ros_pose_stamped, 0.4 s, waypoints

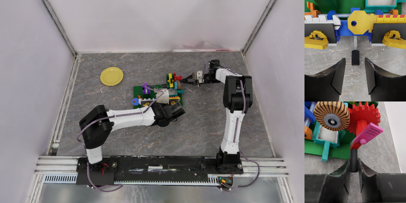R 471 -153 61, 7 97 -23, 86 6 50, 16. L 252 -11 87, 71 5 -70, 7 -100 0, 41. Camera -160 0 962, 48 4 -88, 2 -100 -3
right_pose: {position: {x: 0.4708, y: -0.1528, z: 0.0608}, orientation: {x: -0.410, y: -0.668, z: -0.551, w: 0.287}}
right_gripper: {position: 0.0156}
left_pose: {position: {x: 0.2518, y: -0.0108, z: 0.0870}, orientation: {x: -0.922, y: -0.030, z: -0.387, w: 0.013}}
left_gripper: {position: 0.0407}

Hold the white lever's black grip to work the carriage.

right_pose: {position: {x: 0.4708, y: -0.1525, z: 0.0608}, orientation: {x: -0.410, y: -0.668, z: -0.551, w: 0.288}}
right_gripper: {position: 0.0000}
left_pose: {position: {x: 0.2636, y: -0.0108, z: 0.0422}, orientation: {x: -0.919, y: -0.031, z: -0.392, w: 0.011}}
left_gripper: {position: 0.0416}
